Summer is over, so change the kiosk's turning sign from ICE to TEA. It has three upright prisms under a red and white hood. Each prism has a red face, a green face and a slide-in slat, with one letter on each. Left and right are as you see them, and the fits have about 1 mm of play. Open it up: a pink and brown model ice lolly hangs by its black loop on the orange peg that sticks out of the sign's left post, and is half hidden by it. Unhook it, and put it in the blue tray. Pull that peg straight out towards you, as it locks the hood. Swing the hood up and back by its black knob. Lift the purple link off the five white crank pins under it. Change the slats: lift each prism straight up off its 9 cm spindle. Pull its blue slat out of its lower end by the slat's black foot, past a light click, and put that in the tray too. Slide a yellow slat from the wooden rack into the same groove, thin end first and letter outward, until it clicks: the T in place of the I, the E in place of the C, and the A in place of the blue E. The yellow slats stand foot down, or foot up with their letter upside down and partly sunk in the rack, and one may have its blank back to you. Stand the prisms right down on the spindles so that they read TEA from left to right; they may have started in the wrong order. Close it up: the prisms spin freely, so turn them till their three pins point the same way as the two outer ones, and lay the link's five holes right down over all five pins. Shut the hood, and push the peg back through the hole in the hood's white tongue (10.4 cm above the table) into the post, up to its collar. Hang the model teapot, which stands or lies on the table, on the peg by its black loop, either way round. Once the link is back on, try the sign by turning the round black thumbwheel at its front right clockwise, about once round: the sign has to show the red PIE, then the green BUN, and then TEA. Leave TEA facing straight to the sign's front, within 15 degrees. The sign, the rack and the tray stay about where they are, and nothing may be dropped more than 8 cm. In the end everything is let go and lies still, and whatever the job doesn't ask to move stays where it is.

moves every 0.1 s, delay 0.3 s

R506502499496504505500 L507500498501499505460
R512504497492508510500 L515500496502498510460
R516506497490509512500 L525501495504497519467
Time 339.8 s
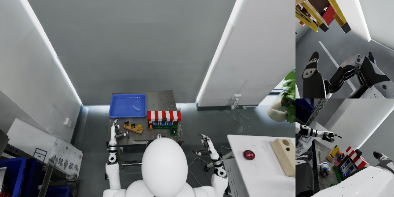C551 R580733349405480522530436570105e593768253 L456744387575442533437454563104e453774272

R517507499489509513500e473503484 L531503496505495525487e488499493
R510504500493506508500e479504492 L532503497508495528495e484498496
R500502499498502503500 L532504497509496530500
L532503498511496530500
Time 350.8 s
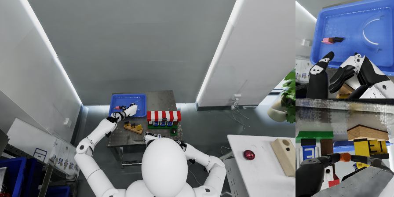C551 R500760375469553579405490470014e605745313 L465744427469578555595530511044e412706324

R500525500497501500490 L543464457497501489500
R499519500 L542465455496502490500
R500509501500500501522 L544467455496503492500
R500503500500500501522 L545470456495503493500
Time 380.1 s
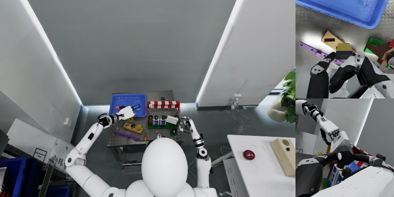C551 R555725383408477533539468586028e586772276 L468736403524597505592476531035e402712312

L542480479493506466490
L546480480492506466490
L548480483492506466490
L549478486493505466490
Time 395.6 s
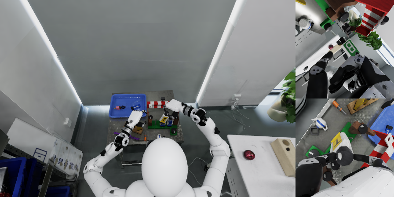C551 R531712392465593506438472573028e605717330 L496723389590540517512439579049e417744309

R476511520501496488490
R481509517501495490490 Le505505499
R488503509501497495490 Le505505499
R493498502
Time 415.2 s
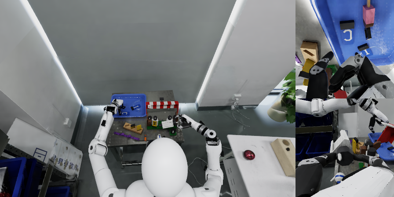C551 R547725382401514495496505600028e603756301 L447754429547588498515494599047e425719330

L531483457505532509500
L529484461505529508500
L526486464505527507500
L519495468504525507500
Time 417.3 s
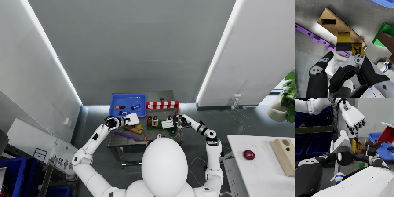C551 R547725382401514495496505600028e603756301 L472749391508599485594498534047e407720316

L501505501500501500494e496490500
L499498501500500500460
L499498501500500500460
L500499501500500500471
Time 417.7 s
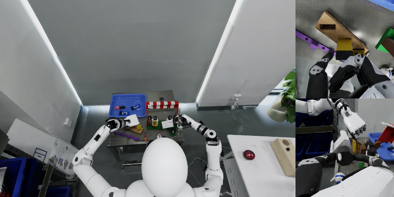C551 R547725382401514495496505600028e603756301 L472755393507599485594498534047e407720315

L500499501500500500471
L500499500500500500471
hold
hold
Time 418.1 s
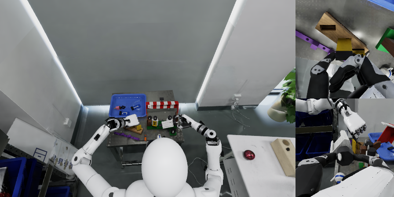C551 R547725382401514495496505600028e603756301 L471755393507599485594498534035e407719315

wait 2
L500488501
L500475502501500500490
L500469502
L499469501
L499473504499498494490
L500476509498496488490e496489499
L503474511496493479490e495494496
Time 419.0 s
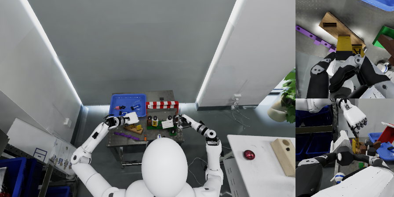C551 R547725382401514495496505600028e603756301 L471746393507599485594498534035e406715317

L507468511495492473490
L511472506494492470490
L515479500494493469490
L516490489493493468490
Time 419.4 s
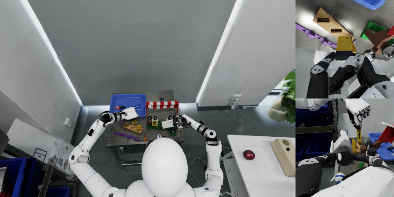C551 R547725382401514495496505600028e603756301 L473735396530594482589479540035e405713316

L516496481492492468490
L513506473491492468490
L513510468492492467490
L515514465491492466490
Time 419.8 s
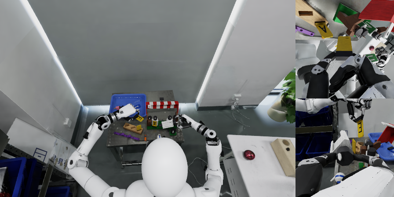C551 R547725382401514495496505600028e603756301 L480726394571568482566445552035e402719310

L518514464491492465490
L523511467491492466490
L528507471492492466490
L524502480494492472490e531551478
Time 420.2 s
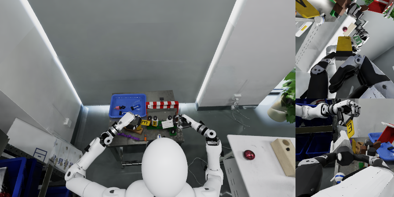C551 R547725382401514495496505600028e603756301 L487727382596523487526427563035e400732296

L518501487496493479490e532543482
L508499495498496489490
L503501498499499496490
hold
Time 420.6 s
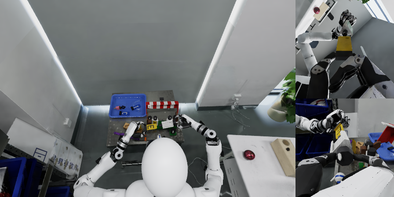C551 R547725382401514495496505600028e603756301 L497728373598481499487429569035e407748286

hold
hold
hold
L500503500500502497490
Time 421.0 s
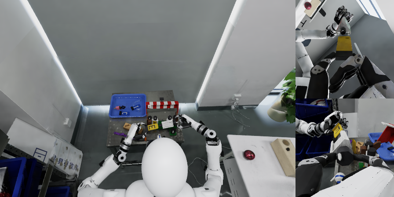C551 R547725382401514495496505600028e603756301 L498728372597474501481431570035e411753284

L500506500500504493490
L506506502499503495490
L512503503
L515498502
L516497502
L515498501
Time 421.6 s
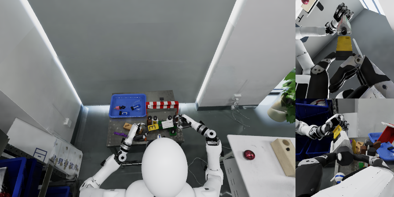C551 R547725382401514495496505600028e603756301 L499730372595468498479432571035e413755285

L514497501
L517497502
L520496502
L525496503
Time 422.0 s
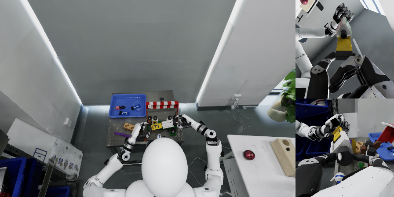C551 R547725382401514495496505600028e603756301 L505729373595468498479432571035e418757287

L528496503
L526496503
L522496503e521508508
L517496502e517506505
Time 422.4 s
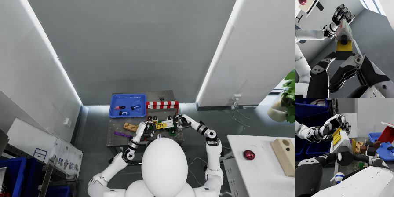C551 R547725382401514495496505600028e603756301 L513728374595469498479432571035e423760291

L513497502
L507498501
L503499500
hold
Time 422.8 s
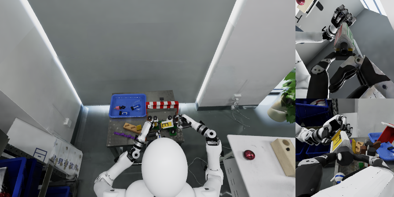C551 R547725382401514495496505600028e603756301 L521727376595468498479432571035e430763294

hold
L500500500500500499524
L500500500500500499524
L500500500500500500519
L500501501500500500505
